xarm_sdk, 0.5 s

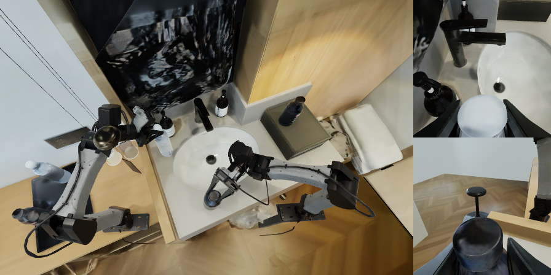R 45 11 151, -69 71 -11, 72 70 -2, 45. L 305 212 206, 38 -78 -51, -90 -44 1, 39. Camera -102 46 889, 46 -3 -89, -6 -100 0
right.set_servo_cartesian([45.0, 11.2, 150.9, -170.9, -83.6, 124.9])
right.set_gripper_position(391)
left.set_servo_cartesian([305.0, 212.4, 206.1, 179.4, -59.6, -63.3])
left.set_gripper_position(339)

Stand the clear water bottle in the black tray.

right.set_servo_cartesian([44.3, 10.5, 160.1, -178.0, -84.5, 133.0])
right.set_gripper_position(0)
left.set_servo_cartesian([301.5, 210.6, 215.2, 181.0, -60.9, -65.2])
left.set_gripper_position(0)
